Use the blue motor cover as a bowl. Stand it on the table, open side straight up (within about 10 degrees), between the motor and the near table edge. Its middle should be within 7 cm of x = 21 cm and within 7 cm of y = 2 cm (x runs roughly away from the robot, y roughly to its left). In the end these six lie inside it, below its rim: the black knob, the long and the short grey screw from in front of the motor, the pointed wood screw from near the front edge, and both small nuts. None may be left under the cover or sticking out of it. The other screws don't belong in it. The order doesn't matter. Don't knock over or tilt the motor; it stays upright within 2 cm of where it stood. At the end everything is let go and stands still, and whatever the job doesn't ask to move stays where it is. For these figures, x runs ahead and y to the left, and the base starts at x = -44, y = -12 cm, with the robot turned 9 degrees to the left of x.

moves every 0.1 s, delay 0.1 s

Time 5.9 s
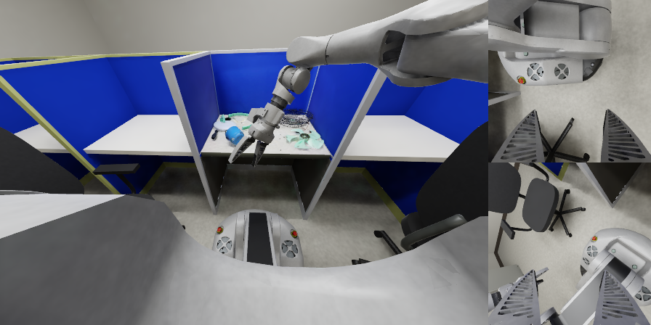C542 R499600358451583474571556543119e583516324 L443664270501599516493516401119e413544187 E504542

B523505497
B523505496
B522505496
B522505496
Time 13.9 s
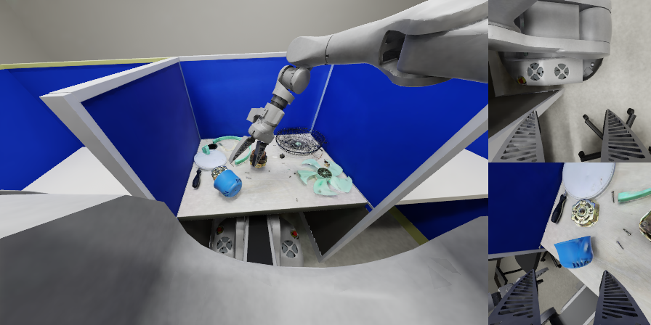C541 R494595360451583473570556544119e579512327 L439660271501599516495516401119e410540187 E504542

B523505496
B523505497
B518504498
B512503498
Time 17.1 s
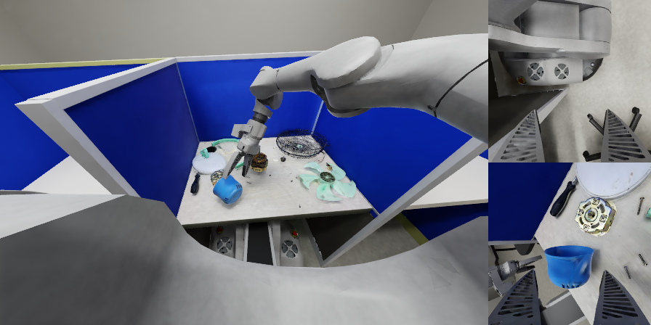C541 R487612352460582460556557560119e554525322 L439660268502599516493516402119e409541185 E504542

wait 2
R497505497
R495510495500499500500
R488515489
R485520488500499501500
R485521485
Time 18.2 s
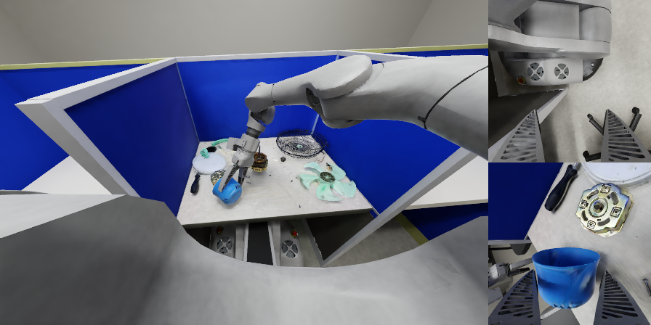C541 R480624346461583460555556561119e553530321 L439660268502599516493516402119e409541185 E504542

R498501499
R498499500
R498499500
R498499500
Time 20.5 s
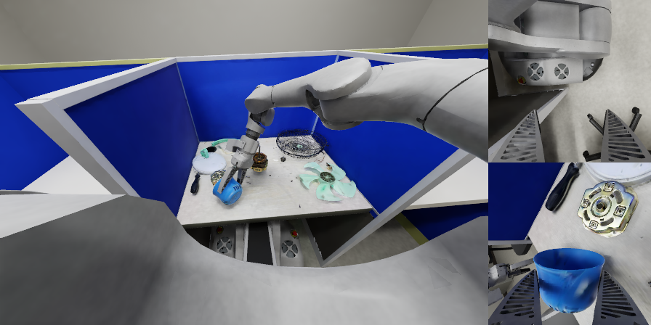C541 R480625345460582460555557561114e554530321 L439660268502599516493516402119e409541185 E504542

hold
R502496499502500501500
R503491498503501502500
R506488499505502503500
R506486500507503504500
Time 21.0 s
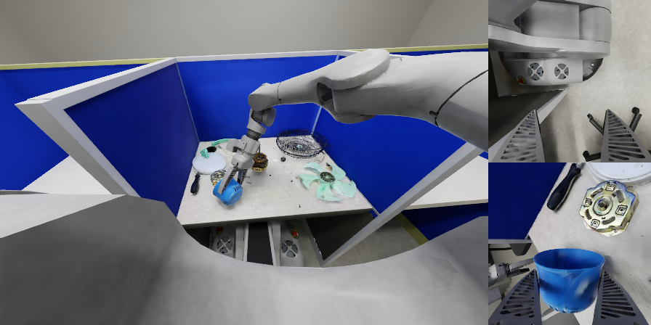C541 R481623344458584465554554564114e566526322 L439660268502599516493516402119e409541185 E504542

R508487500509504505500e559478499
R508488500511505507500e562480493
R509489501513506508500
R508490501514506509500
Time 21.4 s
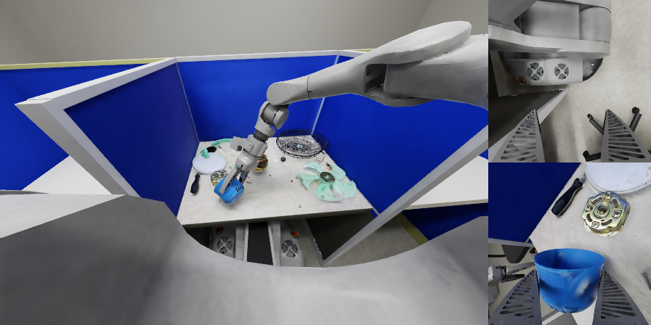C541 R483621344450584479554549569114e586522319 L439660268502599516493516402119e409541185 E504542

R507490501515507510500
R507491500517508511500
R510494500520509512500
R511496498521509513500
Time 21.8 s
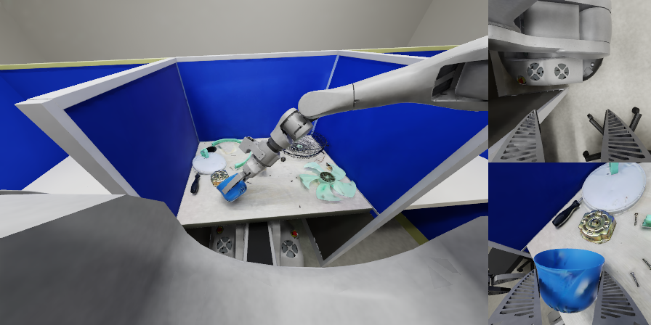C541 R486618345437577510555535576114e612526303 L439660268502599516493516402119e409541185 E504542

R512495497521509514500e551538437
R512496496520509514500e542540433
R514500494517510513500
R515501492516509511500
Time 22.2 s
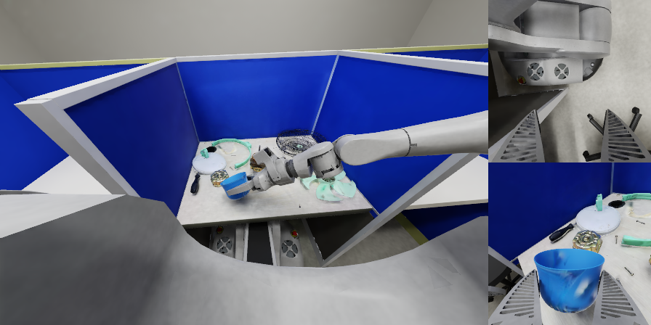C541 R491617344427557538558521579114e627538280 L439660268502599516493516402119e409541185 E504542

R517501493516508511500
R518502494516508511500
R524505493516509511500
R529507491516509511500
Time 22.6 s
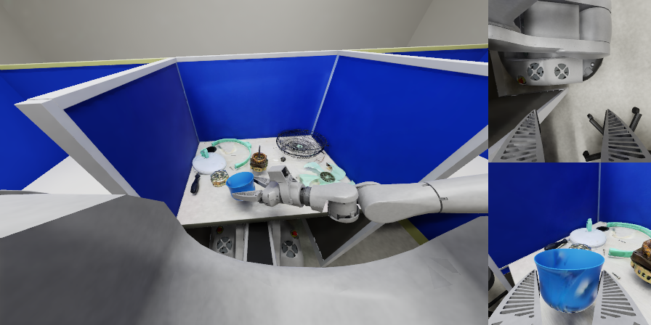C541 R498615343425532558563509577113e630547264 L439660268502599516493516402119e409541185 E504542

R533510489515508511500
R535512487515508511500
R527520489512506508500
R518526490508504506500
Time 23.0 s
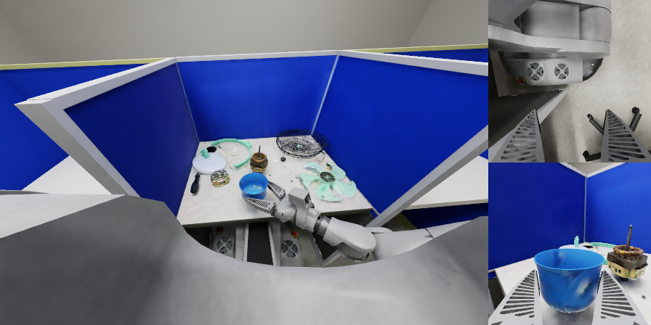C541 R510619340428511569569502572113e629555257 L439660268502599516493516402119e409541185 E504542

R508522495503502503500
R502518496
R500507501e496508496
R501501503e498504496
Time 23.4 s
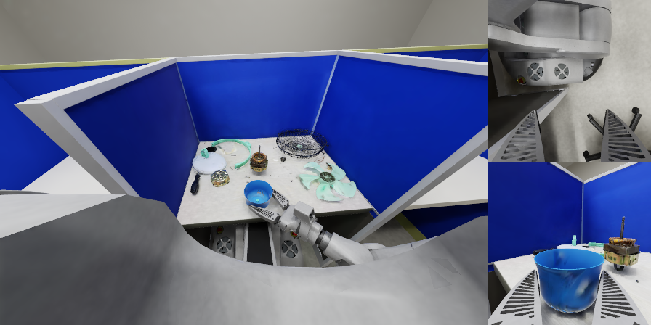C541 R511625338429507570570501571113e625562257 L439660268502599516493516402119e409541185 E504542

R502503501
R502502502
R502502502
R502502502
R502502502
R502502502
R502502502
R503501503
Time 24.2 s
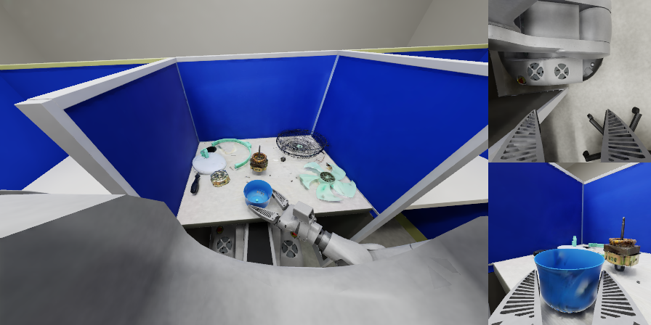C541 R511626338429507570570502571113e625562257 L439660268502599516493516402119e409541185 E504542

R502501502
hold
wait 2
R500500501501500500514
R500500501501500500508
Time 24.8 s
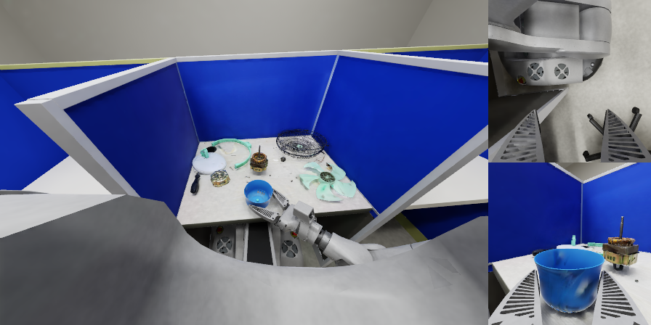C541 R512626338429508570571501571115e625562257 L439660268502599516493516402119e409541185 E504542

R499498500500500500506
R499497500
hold
hold
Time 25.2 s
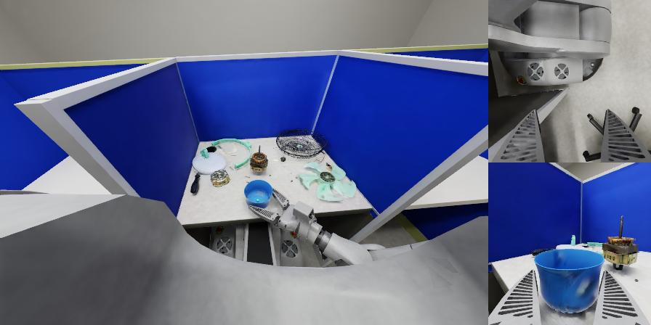C541 R512626338429508570571502571119e625562256 L439660268502599516493516402119e409541185 E504542

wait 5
R505499495
R510497490
R518493480
R524490474
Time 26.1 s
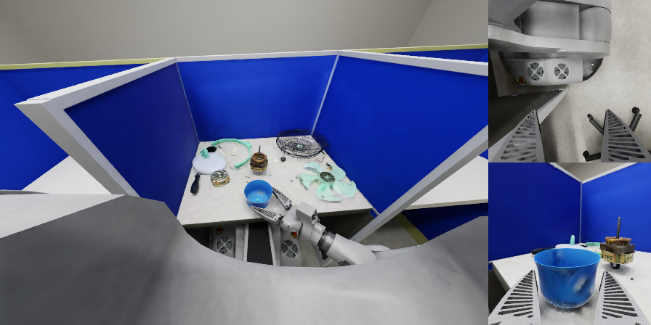C541 R516625335429508570571501571119e627558253 L439660268502599516493516402119e409541185 E504542

R517471481
R508451490
R493448509499500497495
R482455522496500494495
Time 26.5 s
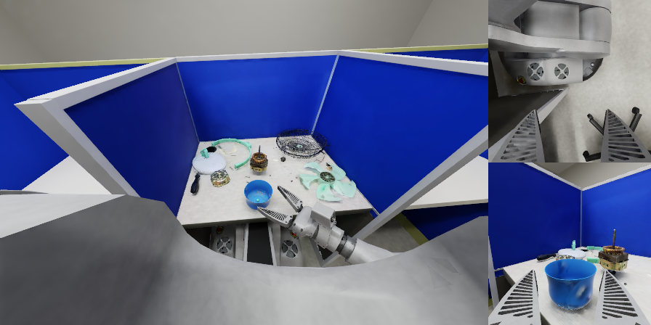C541 R519611331429510570570502571117e632548246 L439660268502599516493516402119e409541185 E504542

R472471531493500492492
R467485534492500490492
R462491536492499489492
R459491535491499489492
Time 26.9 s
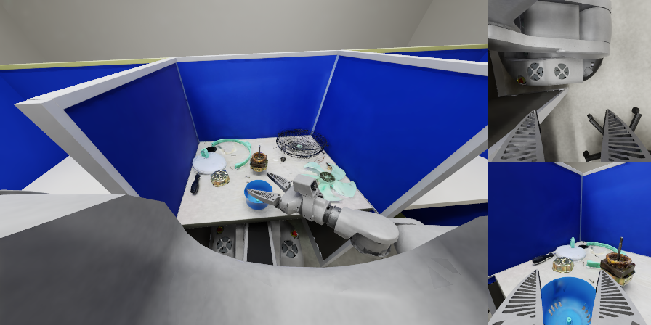C541 R506606347433532568572503570102e632543254 L439660268502599516493516402119e409541185 E504542

R463494530491497487492
R467496526492494486492e484502565
R476501524492492483492e480494566
R484511518490491480492
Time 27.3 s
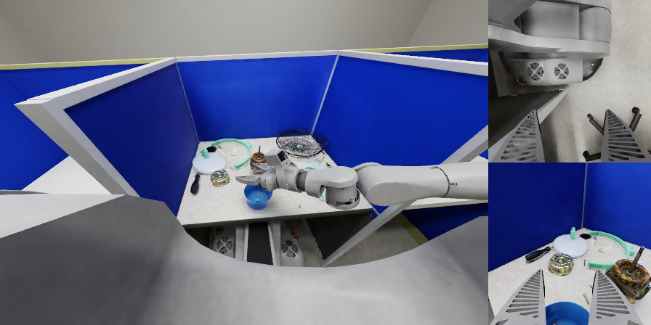C541 R496608356439556556567499574088e626541279 L439660268502599516493516402119e409541185 E504542

R492511519491489477492
R496511520491487475492
R501513517491486475492
R503514516491485475492e444474555
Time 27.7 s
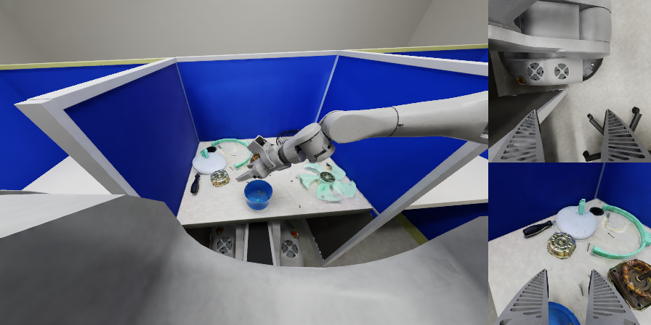C541 R497616362455582535552492585074e610531304 L439660268502599516493516402119e409541185 E504542

R505516513491485475492e437479548
R506520509490486476492
R506520510491488478492
R505521510491489479492
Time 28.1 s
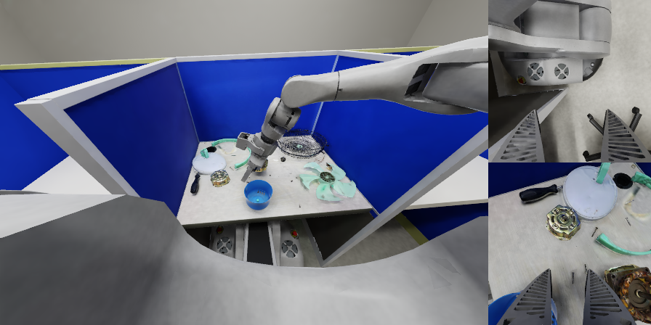C541 R500624365476596517535493594062e589524318 L439660268502599516493516402119e409541185 E504542

R502521508492491483492
R499519506493493487492e442490507
R498516504495495492492e459494502
R492509507498497497492
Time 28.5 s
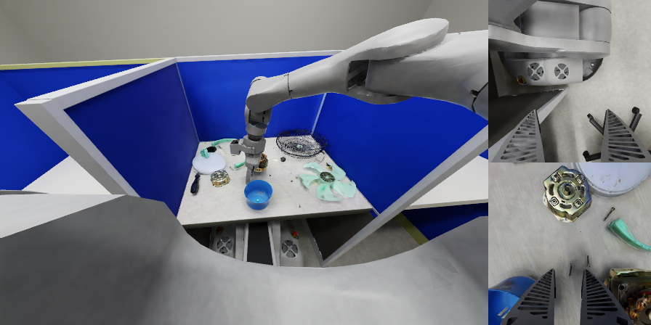C541 R502633366494600502525499597046e568520323 L439660268502599516493516402119e409541185 E504542

R494505504499498499492
R496503502500499500492
R498502501501499500492
R499502501501499500492
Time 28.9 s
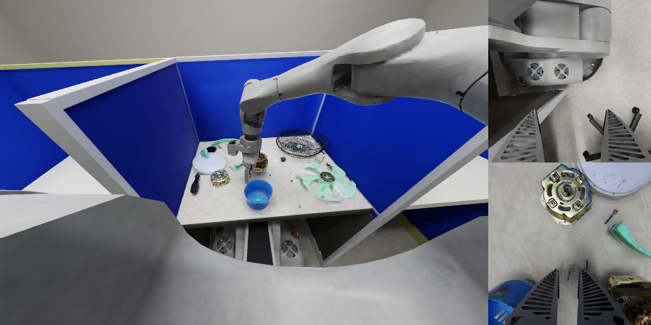C541 R502634367495600502524499597034e564520323 L439660268502599516493516402119e409541185 E504542

R498501500500499500492
R498501500500500500492
R499501501501499500493
R499502501
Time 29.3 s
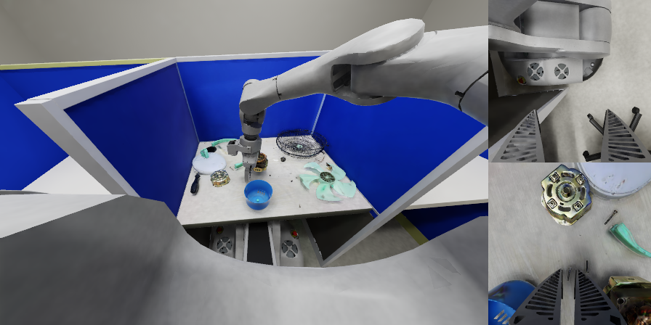C541 R502634367495600502524499597020e563520323 L439660268502599516493516402119e409541185 E504542

hold
hold
hold
hold
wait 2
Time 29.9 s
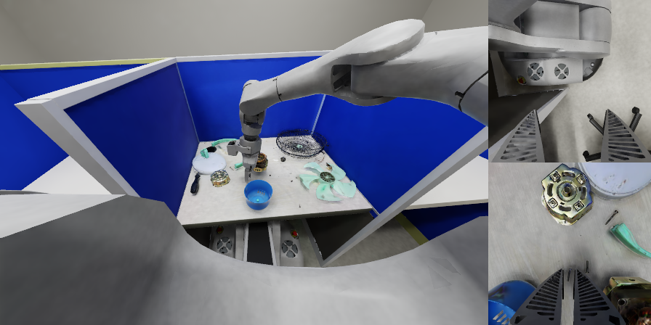C541 R501634367495600502523499597019e563521323 L439660268502599516493516402119e409541185 E504542

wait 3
R499502501
R499502501
R499503500
R500503499
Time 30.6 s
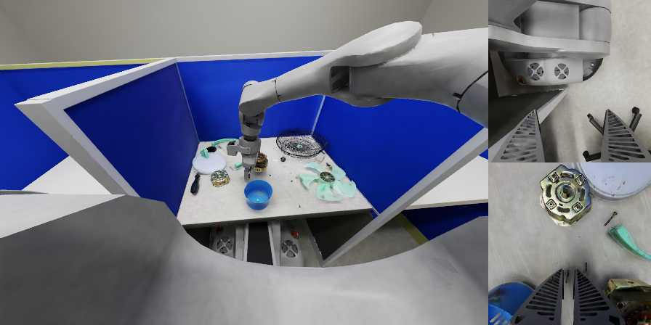C541 R501635368495600503523499597019e563521323 L439660268502599516493516402119e409541185 E504542

R500503499
R500503499e496495500
R500502499e496494500
R497498501
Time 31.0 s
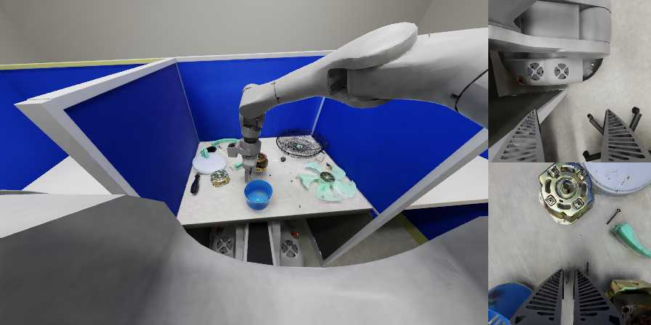C541 R501636367495600502523499597019e562521323 L439660268502599516493516402119e409541185 E504542

R498500501
R499501499
R499502498
R500503498
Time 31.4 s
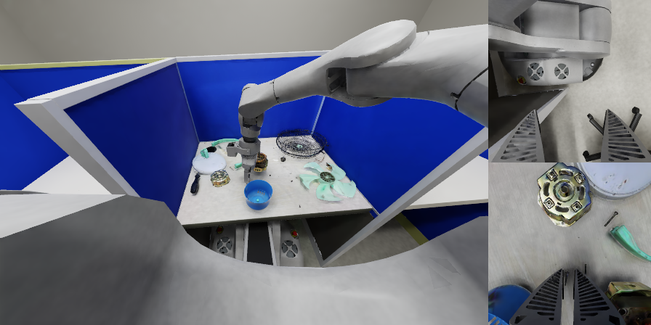C541 R501637368495600503523498597019e562521323 L439660268502599516493516402119e409541185 E504542

R500503498
R500502498
R500502498
R500502498
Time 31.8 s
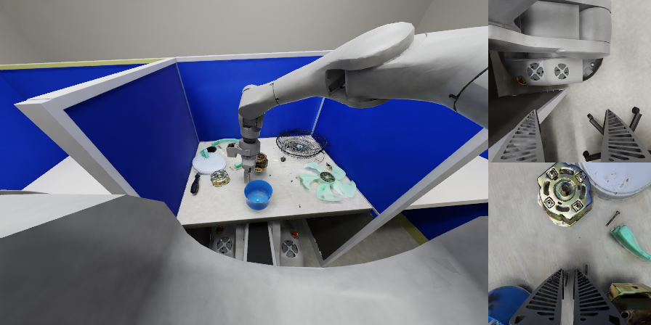C541 R500637368495600502523499597019e562521323 L439660268502599516493516402119e409541185 E504542

R500502499
R500502499
R500502498
R501502498
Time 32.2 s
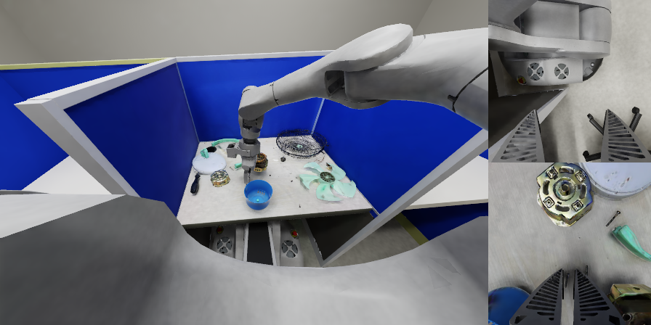C541 R500638368495600503523499597019e561521323 L439660268502599516493516402119e409541185 E504542

R501502499e498496500
R500502499e498496500
R500500500
hold
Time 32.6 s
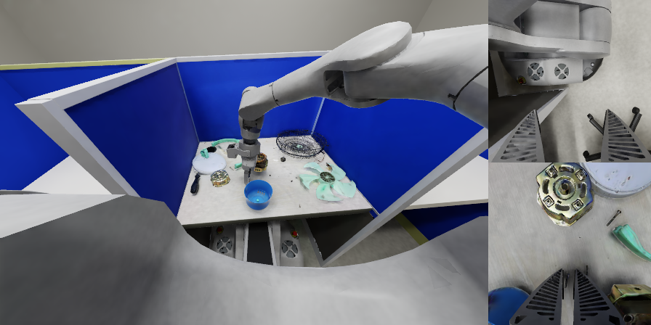C541 R500638368495600502523499597019e561521323 L439660268502599516493516402119e409541185 E504542

R500499500
R500498499
hold
R500499499
R500500499
hold
hold
hold
hold
R500501499
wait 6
R500501500
hold
hold
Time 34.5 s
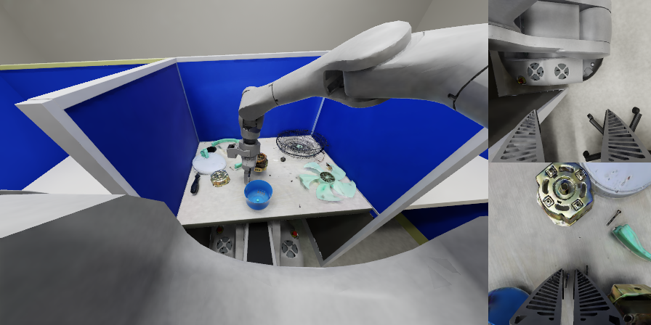C541 R501638368495600502523499597019e561521323 L439660268502599516493516402119e409541185 E504542

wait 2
R500501500500501500495
R500501500500501500495
R501501499500500500495
R501501499500500500495
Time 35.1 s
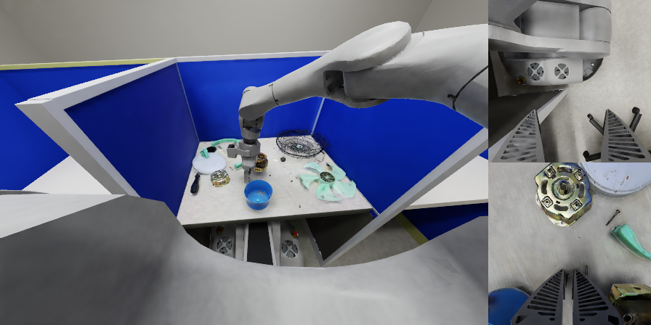C541 R500638368495600502524499597015e561521323 L439660268502599516493516402119e409541185 E504542

R500500499500500500495
R501499500500500500495
R500499499500500500495
R500499499500500500495
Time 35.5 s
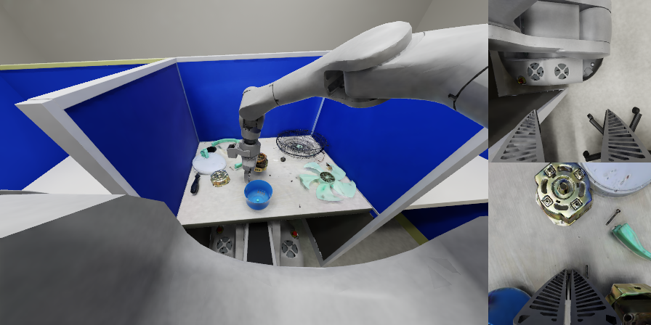C541 R501639368495600502524499597005e561521323 L439660268502599516493516402119e409541185 E504542

hold
hold
R500499499500500500508
hold
hold
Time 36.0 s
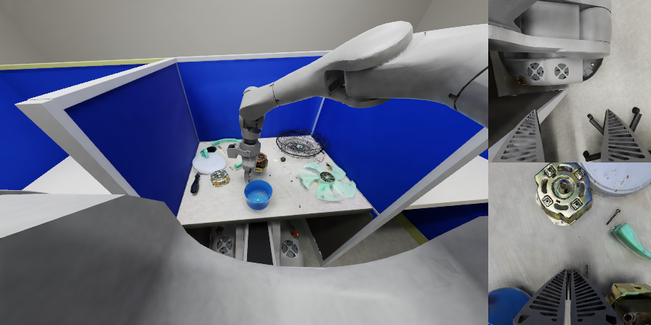C541 R501639368495600503524499597005e562520323 L439660268502599516493516402119e409541185 E504542

hold
R500491499
R500483499
R502464500506500502500
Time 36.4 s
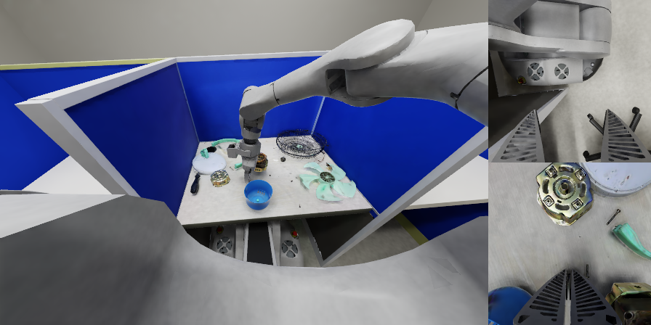C541 R501636368495600503524499597005e565517323 L439660268502599516493516402119e409541185 E504542

R503450500511500504500
R512442492511494503500
R515440483510488502500
R516459469503479498500
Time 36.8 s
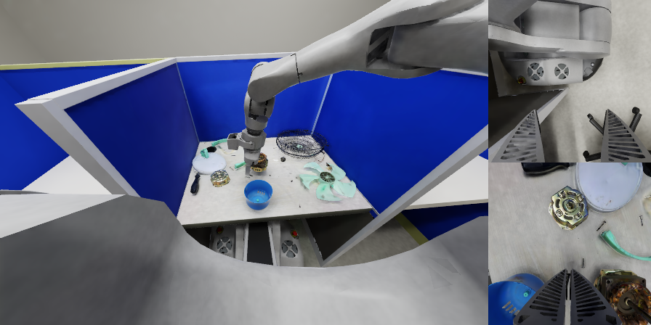C541 R503617363489598515516486598005e576505321 L439660268502599516493516402119e409541185 E504542

R517479460497472494500
R516491460495472492500
R513493464496474493500
R510495471497479494500
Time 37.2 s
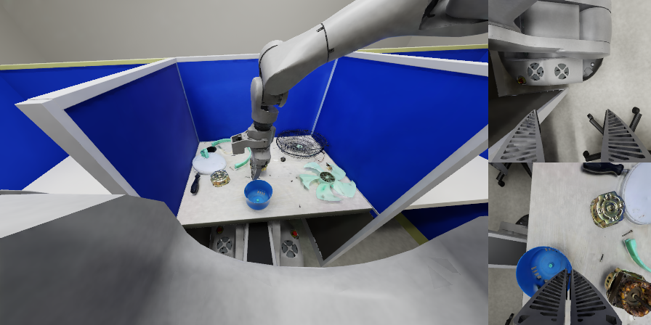C541 R510612345495600504474494597005e582493317 L439660268502599516493516402119e409541185 E504542

R508495476497483495500e499490497
R506496484498487496500e500495498
R503498489499491498500
R501498497500496499500
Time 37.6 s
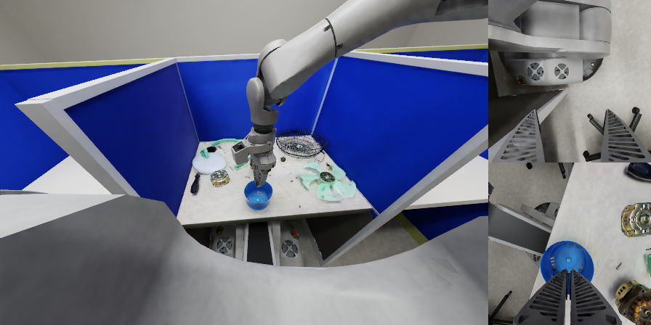C541 R512611338499600501460499592005e582490316 L439660268502599516493516402119e409541185 E504542

R501498500
R501498502
R501498502
R501498502
R501498502
R501499502
R500499502
hold
hold
R500499502
R500499502
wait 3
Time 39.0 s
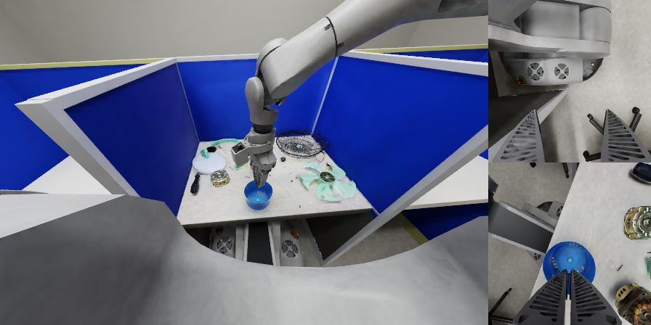C541 R512611339499600501459499591005e581491317 L439660268502599516493516402119e409541185 E504542

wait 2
R500508500
R499516500
R499534499
R501547498
R501548496
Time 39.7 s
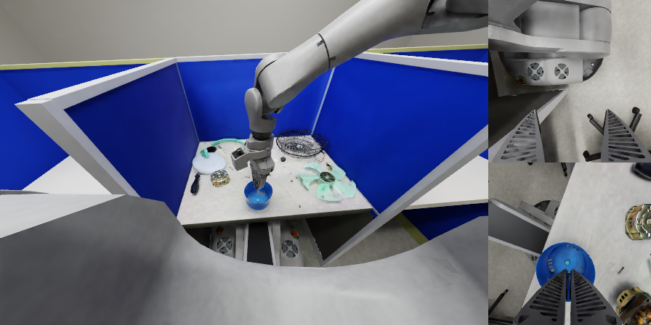C541 R512623340499600502459498591005e580498319 L439660268502599516493516402119e409541185 E504542

R500542495
R500531496e499528505
R500522496e500522503
R500512496499500500514
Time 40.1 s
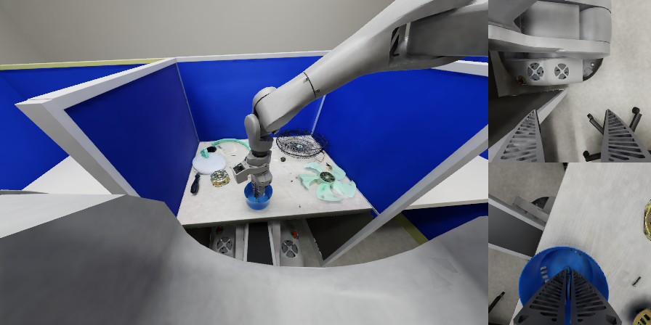C541 R512633339500600501459499591005e579505321 L439660268502599516493516402119e409541185 E504542

R500505498500500500514
R500503499500500500509
R501502497
R500502497
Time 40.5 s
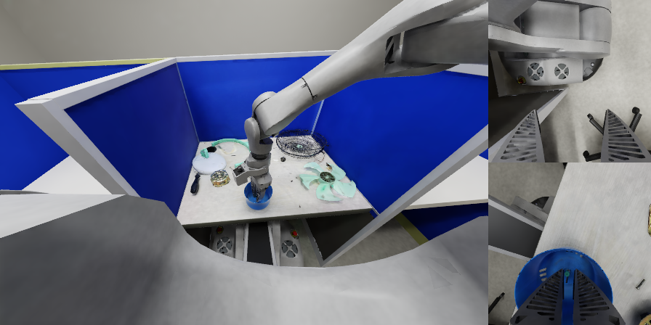C541 R511634339500600502459498591018e579507321 L439660268502599516493516402119e409541185 E504542

R500502498
R500502498
R500502498
R500502498
R500502498
R500502498
R500501498
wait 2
R501493499
R501485499
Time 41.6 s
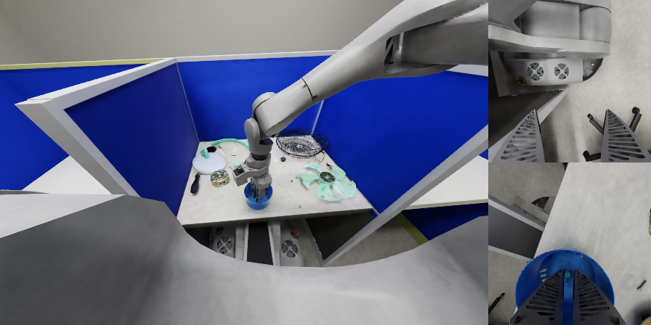C541 R512634339500600502458498591018e579506321 L439660268502599516493516402119e409541185 E504542

R500466500
R500452500
R511448509502502501500
R521449516503504502500
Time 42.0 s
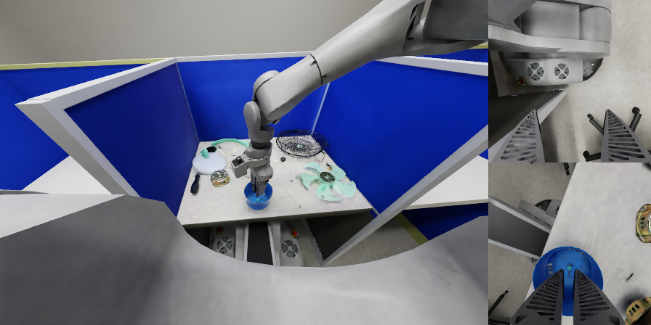C541 R513619339500600502459498591018e584498318 L439660268502599516493516402119e409541185 E504542

R537466527505507503500e544485481
R549484535506509504500e553499477
R558493537506511504500
R555492537506510505500
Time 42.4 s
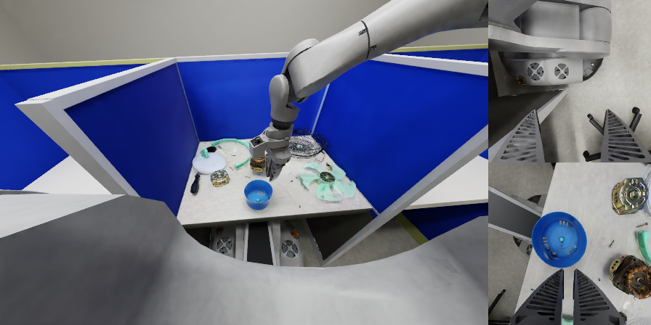C541 R534610353496599511471488595018e602494308 L439660268502599516493516402119e409541185 E504542

R554491539507510506500
R554492539507510506500
R553494538507510505500
R552497537506509504500e529519474
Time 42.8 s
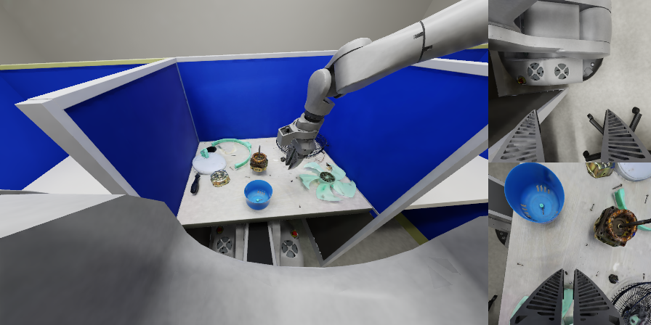C541 R553609366492598520483479596018e615497299 L439660268502599516493516402119e409541185 E504542

R535515526500506501500e511522495
R520535511493504499500
R506544502490501497500
R500546499489500496500
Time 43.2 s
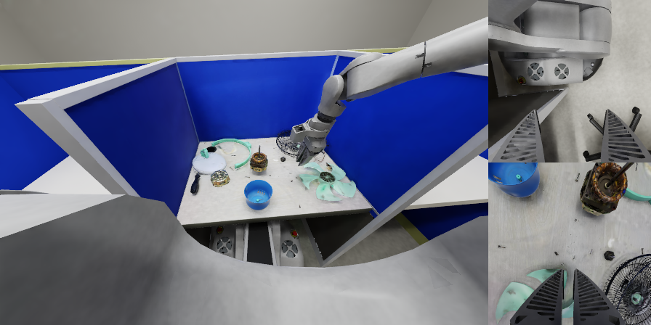C541 R565618374495599516490484598018e616504300 L439660268502599516493516402119e409541185 E504542

R497543497489499496500
R496539496490499497500
R495528497493500498500
R495519496495500499500
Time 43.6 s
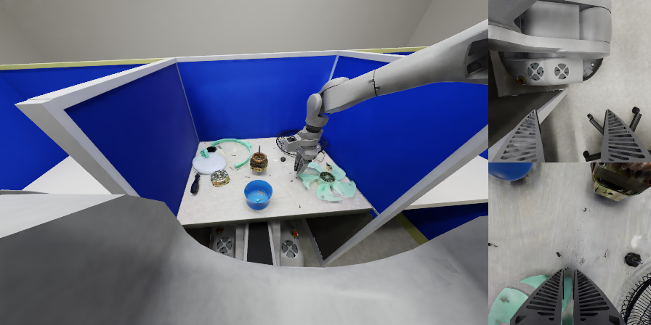C541 R565633374500600503489497599018e608511308 L439660268502599516493516402119e409541185 E504542

R496509497e497511503
R496503498e501507500
R500502499
hold
